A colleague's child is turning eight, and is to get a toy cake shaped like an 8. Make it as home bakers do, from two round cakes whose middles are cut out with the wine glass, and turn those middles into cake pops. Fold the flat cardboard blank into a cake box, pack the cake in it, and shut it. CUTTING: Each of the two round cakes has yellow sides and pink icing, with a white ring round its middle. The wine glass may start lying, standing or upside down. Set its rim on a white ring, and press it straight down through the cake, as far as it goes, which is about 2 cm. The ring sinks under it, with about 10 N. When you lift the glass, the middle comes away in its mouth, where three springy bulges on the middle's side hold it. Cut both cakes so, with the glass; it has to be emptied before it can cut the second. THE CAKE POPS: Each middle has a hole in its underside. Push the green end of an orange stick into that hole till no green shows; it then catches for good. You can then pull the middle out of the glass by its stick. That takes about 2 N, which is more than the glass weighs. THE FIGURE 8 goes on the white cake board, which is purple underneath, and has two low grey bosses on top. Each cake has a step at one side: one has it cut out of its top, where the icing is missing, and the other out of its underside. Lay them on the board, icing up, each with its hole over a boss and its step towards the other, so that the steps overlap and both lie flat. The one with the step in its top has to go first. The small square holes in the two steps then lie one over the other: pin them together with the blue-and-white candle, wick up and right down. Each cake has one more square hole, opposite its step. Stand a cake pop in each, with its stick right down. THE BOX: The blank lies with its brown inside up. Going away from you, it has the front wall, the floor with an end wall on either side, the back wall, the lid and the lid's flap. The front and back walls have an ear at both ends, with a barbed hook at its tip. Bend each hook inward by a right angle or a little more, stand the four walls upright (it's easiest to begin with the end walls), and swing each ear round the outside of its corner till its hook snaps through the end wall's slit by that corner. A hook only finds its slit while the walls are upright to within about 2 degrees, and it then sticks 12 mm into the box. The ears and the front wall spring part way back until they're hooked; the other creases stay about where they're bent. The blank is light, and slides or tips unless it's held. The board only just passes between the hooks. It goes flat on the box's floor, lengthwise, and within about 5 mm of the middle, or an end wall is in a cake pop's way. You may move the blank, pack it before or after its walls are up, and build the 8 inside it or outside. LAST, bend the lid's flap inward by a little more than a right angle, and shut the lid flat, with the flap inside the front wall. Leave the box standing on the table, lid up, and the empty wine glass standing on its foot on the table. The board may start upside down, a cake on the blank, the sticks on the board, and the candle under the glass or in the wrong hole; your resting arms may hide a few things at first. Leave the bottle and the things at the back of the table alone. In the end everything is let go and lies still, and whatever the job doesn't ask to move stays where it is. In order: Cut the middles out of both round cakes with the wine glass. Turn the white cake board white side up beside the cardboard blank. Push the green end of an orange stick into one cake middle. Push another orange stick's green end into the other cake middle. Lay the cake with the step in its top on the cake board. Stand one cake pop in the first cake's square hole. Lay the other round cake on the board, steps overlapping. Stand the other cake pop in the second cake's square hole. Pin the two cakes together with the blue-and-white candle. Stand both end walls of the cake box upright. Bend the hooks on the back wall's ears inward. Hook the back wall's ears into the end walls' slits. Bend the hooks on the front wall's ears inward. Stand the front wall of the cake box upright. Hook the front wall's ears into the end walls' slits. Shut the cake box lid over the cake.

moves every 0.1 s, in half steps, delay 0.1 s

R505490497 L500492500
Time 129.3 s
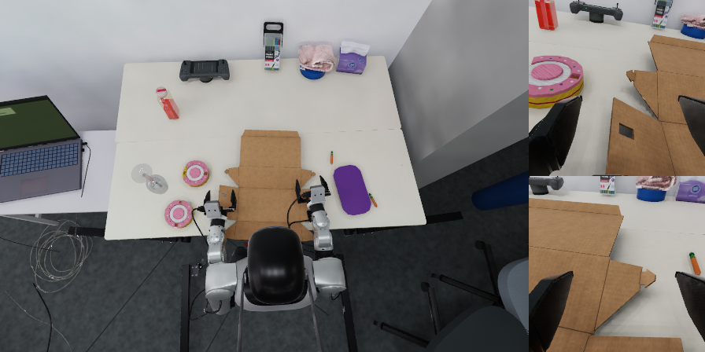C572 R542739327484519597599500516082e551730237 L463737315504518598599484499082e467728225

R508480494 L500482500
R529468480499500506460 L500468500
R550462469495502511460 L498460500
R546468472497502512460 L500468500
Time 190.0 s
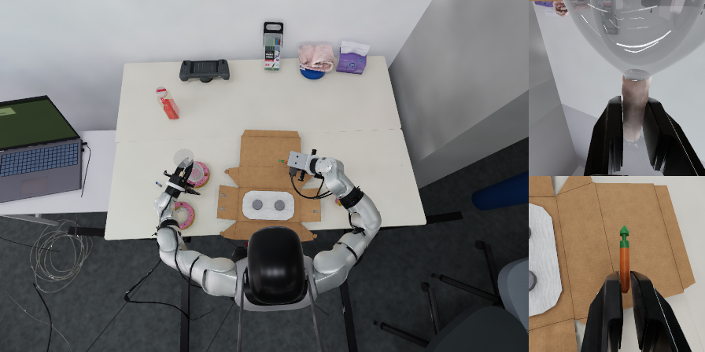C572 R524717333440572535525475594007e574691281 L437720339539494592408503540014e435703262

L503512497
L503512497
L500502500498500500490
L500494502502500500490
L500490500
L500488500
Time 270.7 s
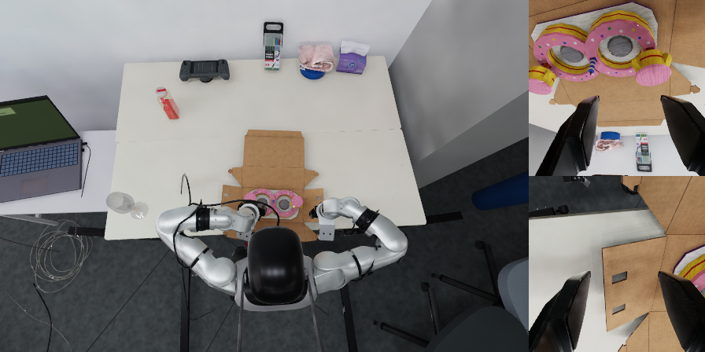C572 R551740291500600500400500505053e586683264 L490723298512591541403502524052e439676275

L446518485470490503500
R499504496 L442526484468488505500
L443524489472488506500
L449534490472488506500
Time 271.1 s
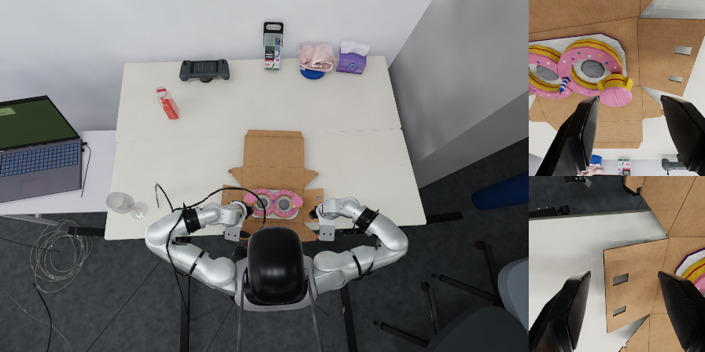C572 R551740291501600500400501505053e585682265 L481726296508596528402503518052e435675269

L450540492472488506500
L448542494472486506500
L456536496476488505500
L466530498481490504500
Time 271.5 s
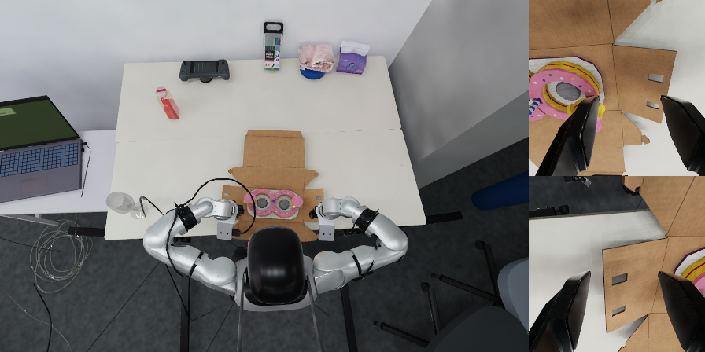C572 R551740291501600500400501505053e585682265 L473732295503599514401501511052e433676268

L473526500485492503500
L479522501489494502500
L484518500491494502500
L485516501493496503500
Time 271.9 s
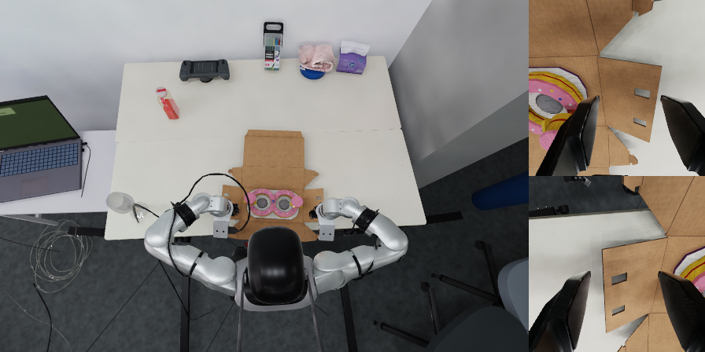C572 R551740291500600500400500505053e585682265 L469736294501600505400501507052e434678268

L487514501492496500500
L485514501492496500500
L485514501492494500500
L490510500496496501500
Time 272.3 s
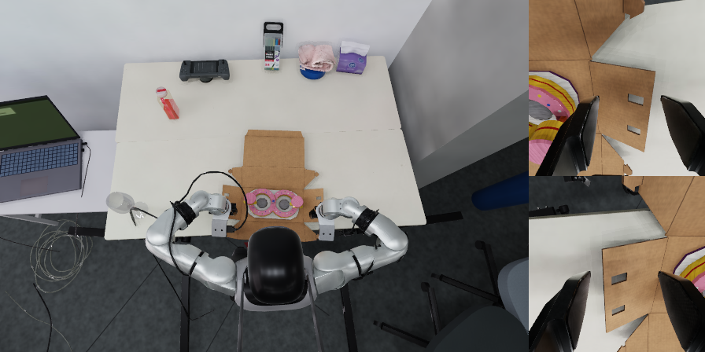C572 R551740291500600500400500505053e585682265 L467739294500600501400500506052e434678269

L494506501
hold
hold
hold
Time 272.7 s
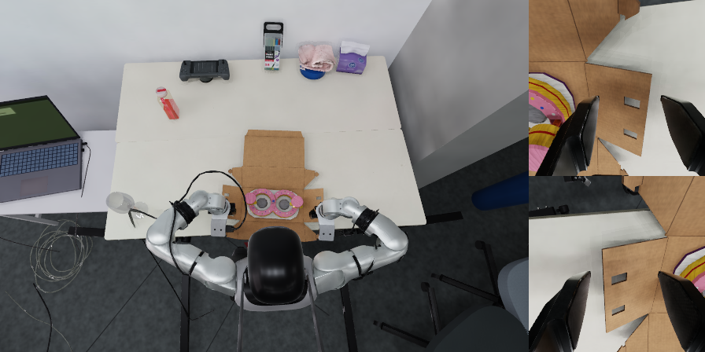C572 R551740291500600500400500505053e585682265 L466740294500600500400500505052e434679269

hold
R502520500 L498522501
R503542503 L498544501
R501550502 L499550504
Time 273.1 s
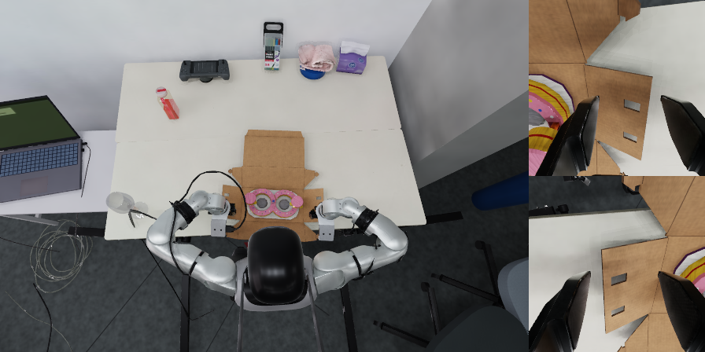C572 R551742291500600500400500504053e585682265 L466742294500600499400501505052e434680269

R500544502 L503540507
R493526503 L509520506
R487512501 L512508503
R487500501 L514498501
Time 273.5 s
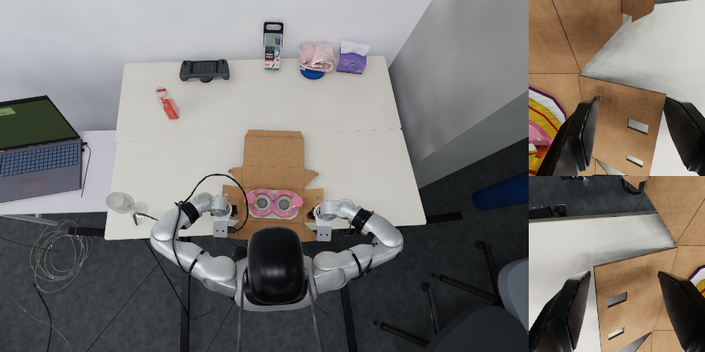C572 R550748291500600500400500505053e585686266 L467748294500600499400500505052e435683271

R488494499 L515494499
R486492497498500500495 L516490500
R482490496498500501495 L519486498
R474486496497498503492 L525482498499500498492
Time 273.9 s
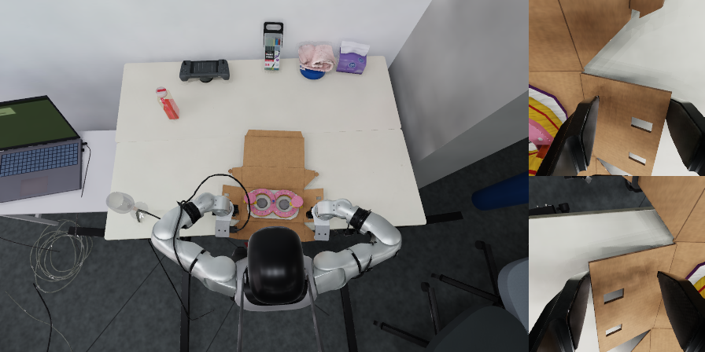C572 R550747292504600501400503506051e584687268 L468748295497600500400497504052e435684272

R466482496497498505494 L531478497499500496492
R462478495498498510486 L538474497499502494485
R460476495497498512488 L542470497498502489488
R452474495497496514487 L548470497499502487488
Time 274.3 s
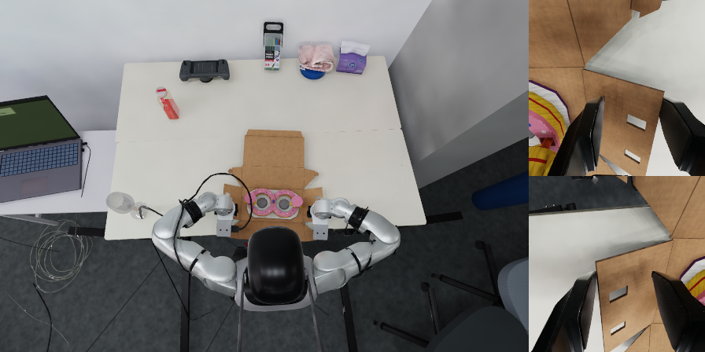C572 R549744292508600501401508506040e583687269 L468745295493600500400493503040e436682272

R444474495497496514492 L556470497499502485492
R444478495499498514488 L557476495499502485489
R448484496498498516490e489490520 L555482494497502485491
R456490494497498514493e490486518 L541486493496502489494
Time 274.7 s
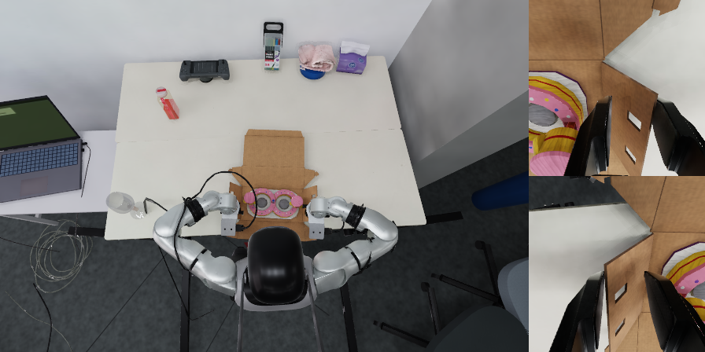C572 R544740293506600502400506506028e582686271 L473741295495600501400494502028e437681274

R475498492496498507500 L534490494498502491500
R478500489495498505495 L528490496499502494494
R474498490494498507495 L530490495499504494495
R476498490494498507500 L528492496499502494500
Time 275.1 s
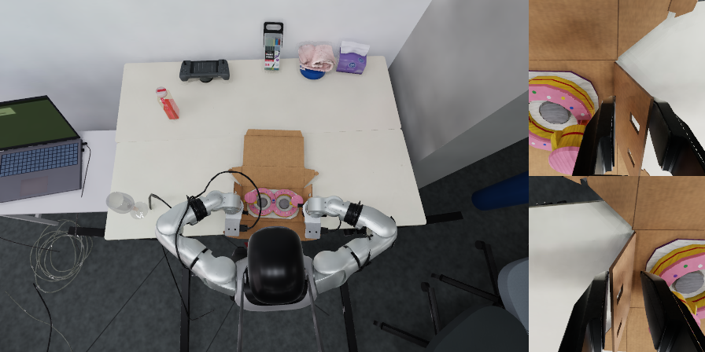C572 R541739293504600502400504506022e581685273 L476740295496600500400496503022e438681275

R481498492496498507492 L519492496499502494493
R487498493497496505493e497482503 L513492497499502494493
R487498493497496505491e497482505 L513492497499502494491
R489500493497498505494 L515494497499502494494
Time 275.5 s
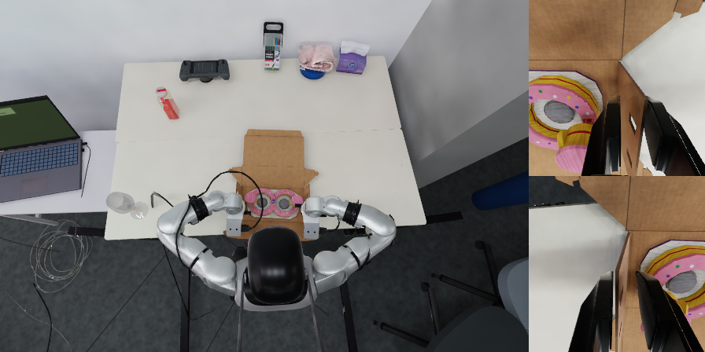C572 R540738293503600502400503505015e580684274 L477739295496600500400496503014e439681276

R490504489495500505500 L513494499499502494500
R491500494 L515494499499502494500
R494498499 L513494499499502494500
R496498501 L513496499
